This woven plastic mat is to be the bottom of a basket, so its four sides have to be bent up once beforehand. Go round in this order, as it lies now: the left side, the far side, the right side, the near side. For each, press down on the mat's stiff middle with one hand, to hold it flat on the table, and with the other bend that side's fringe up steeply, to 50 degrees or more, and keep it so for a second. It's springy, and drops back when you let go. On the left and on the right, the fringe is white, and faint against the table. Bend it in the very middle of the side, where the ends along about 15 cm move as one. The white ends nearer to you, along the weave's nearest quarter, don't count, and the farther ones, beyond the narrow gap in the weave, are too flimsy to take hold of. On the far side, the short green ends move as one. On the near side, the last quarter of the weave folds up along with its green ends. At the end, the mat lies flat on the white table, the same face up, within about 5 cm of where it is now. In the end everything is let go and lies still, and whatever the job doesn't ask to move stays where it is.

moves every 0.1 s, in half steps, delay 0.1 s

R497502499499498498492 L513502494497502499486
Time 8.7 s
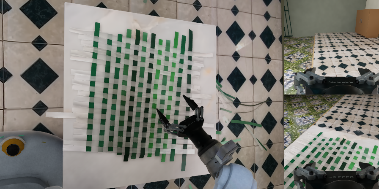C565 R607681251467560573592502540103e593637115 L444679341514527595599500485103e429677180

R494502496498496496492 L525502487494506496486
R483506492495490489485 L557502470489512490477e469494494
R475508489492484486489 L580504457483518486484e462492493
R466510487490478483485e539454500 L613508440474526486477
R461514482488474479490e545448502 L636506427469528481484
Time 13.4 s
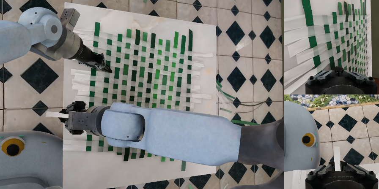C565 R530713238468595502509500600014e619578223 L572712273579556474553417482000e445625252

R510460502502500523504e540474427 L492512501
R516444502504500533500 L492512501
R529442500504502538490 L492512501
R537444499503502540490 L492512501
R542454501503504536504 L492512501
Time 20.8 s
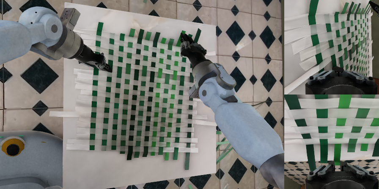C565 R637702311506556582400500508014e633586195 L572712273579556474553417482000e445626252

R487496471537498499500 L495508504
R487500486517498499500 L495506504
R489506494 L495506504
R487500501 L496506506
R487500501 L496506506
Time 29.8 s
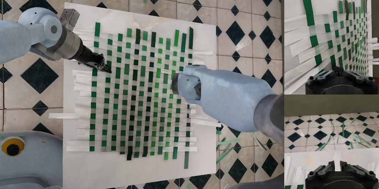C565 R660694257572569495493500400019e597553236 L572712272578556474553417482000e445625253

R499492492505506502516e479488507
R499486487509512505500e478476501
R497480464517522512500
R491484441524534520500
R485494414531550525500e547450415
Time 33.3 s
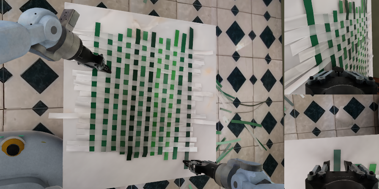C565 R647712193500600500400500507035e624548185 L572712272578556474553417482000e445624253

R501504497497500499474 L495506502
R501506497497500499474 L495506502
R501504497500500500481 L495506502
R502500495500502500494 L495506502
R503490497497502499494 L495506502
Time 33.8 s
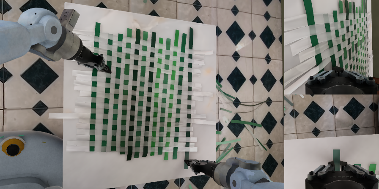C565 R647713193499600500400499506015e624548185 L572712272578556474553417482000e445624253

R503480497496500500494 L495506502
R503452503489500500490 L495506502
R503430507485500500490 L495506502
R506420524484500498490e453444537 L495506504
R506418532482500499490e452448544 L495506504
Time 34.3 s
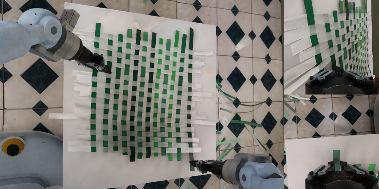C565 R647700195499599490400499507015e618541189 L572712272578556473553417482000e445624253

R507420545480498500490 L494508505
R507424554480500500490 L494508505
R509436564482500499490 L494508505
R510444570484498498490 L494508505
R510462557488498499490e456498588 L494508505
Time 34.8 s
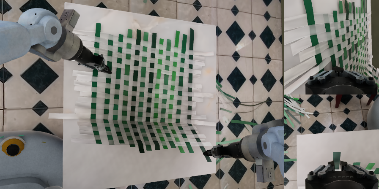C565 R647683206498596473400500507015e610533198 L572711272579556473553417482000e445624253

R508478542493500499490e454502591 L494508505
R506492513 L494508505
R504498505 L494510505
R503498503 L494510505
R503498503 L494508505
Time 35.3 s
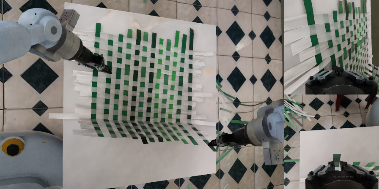C565 R648679213498595468400500507015e603533211 L572711272579556473553417482000e445624253

R503498503 L494508505
R503498503 L494510505
L494510505
L494508505
L494508505
L494510505
L494510505
L494510505
L494510505
R500498500500500500526 L496504502
R501498502500500500526 L498500501
R503492503500500500528e476502535
R505488502499500503513e470504544
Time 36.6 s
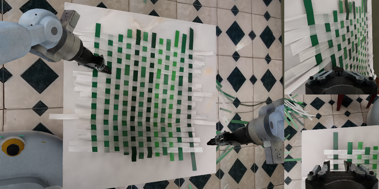C565 R649679214498595469400501507038e603533212 L572712272578557474554418482000e444623253

R519478503498498501513 L497478503
R524474505500500500509 L494458505
R524470509500500500511 L483432512
R524470509500500500508e481502526 L481410515
R519476509500500500505e478504530 L480422518500498496530
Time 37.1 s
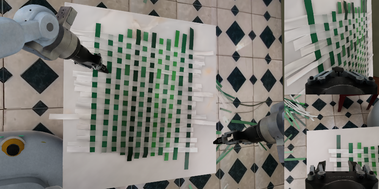C565 R654672215498595469400500506057e598533217 L567706272577559474556419482000e439619254

R516484502 L484438514499500494530e463480501
R504494498 L496460506499500494523e479496498
L507474506500498496507
R496502500 L513482499
R495502498 L514480502
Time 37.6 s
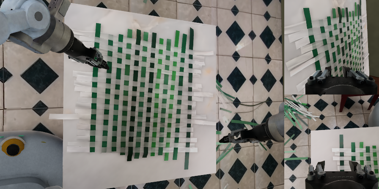C565 R657669216499595468400501506060e596533220 L562699274577559474556419482029e432615255

R495502498 L513480505
R496502500 L513480505
L510486502
L507492501
L504494500
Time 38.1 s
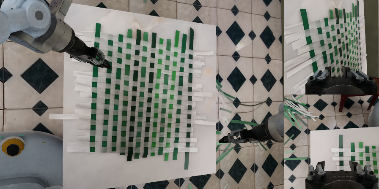C565 R656669216498595468400500506060e596533220 L563697275578557474555418482029e432615255

L503496501
hold
hold
hold
hold
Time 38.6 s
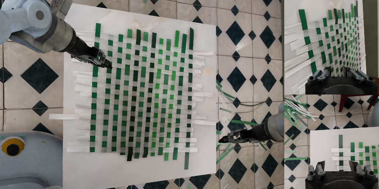C565 R656669216498595468400500506060e596533220 L564696275578557474554418482029e433615255

hold
hold
hold
hold
hold
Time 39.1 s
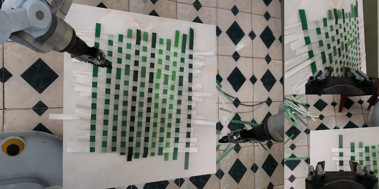C565 R656670216498595468400500506060e596534220 L564696275578557474554418482029e433615255

hold
hold
hold
hold
hold
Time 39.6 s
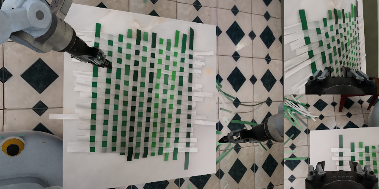C565 R656670216498595468400500506060e596534220 L564696275578557474554418482029e433615255

done
